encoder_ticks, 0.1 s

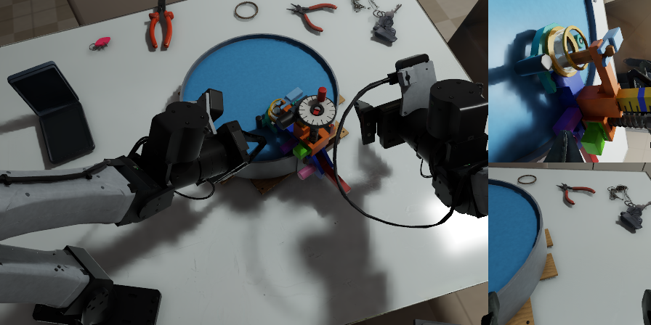R joints 23 88 29 34 -2 -3, 376 -135 121, 83 39 -41, 44 -90 3, 96. L joints -36 76 22 24 8 -63, 276 69 110, 62 -62 -49, 4 -59 80, 0. Camera -88 -1 737, 46 12 -88, 13 -99 -7
2306,3048,2383,2440,2022,2017,96,1633,2910,2303,2320,2135,1336,0

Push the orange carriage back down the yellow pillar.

2306,3049,2383,2440,2022,2016,97,1615,2919,2294,2304,2121,1215,0
